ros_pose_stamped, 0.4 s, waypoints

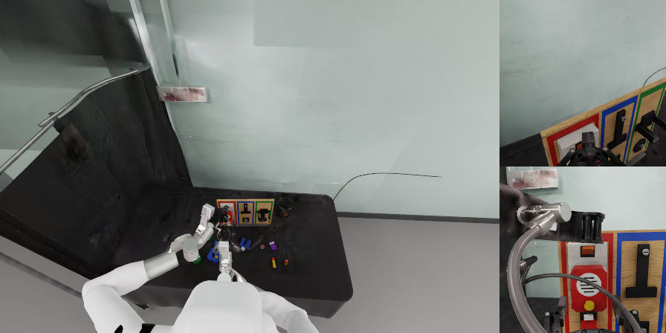R 506 81 162, 98 9 20, 9 -100 0, 59. L 540 86 250, 90 -41 -15, -41 -91 -1, 0. Camera -41 -64 1186, 67 5 -74, 8 -100 1
right_pose: {position: {x: 0.5065, y: 0.0811, z: 0.1623}, orientation: {x: -0.633, y: -0.029, z: -0.773, w: 0.034}}
right_gripper: {position: 0.0593}
left_pose: {position: {x: 0.5405, y: 0.0858, z: 0.2501}, orientation: {x: 0.740, y: -0.162, z: 0.638, w: 0.136}}
left_gripper: {position: 0.0000}

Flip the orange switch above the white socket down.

right_pose: {position: {x: 0.5065, y: 0.0810, z: 0.1624}, orientation: {x: -0.634, y: -0.028, z: -0.772, w: 0.034}}
right_gripper: {position: 0.0595}
left_pose: {position: {x: 0.5381, y: 0.0855, z: 0.2282}, orientation: {x: 0.742, y: -0.163, z: 0.636, w: 0.137}}
